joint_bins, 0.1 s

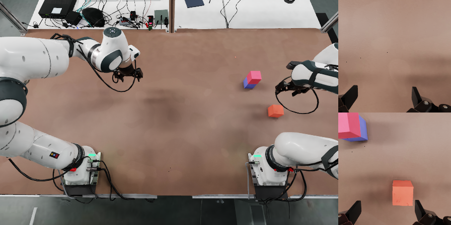R joints -11 -26 -4 -161 -1 133 -9, 330 -611 173, -3 2 -100, -9 -100 -2, 90. L joints -21 2 -13 -134 1 136 -36, 422 252 165, -1 0 -100, 2 -100 0, 90. Camera -110 24 1019, 36 1 -93, 0 -100 0

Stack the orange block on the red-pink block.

125 136 126 122 125 143 126 255 128 128 128 128 128 128 128 255
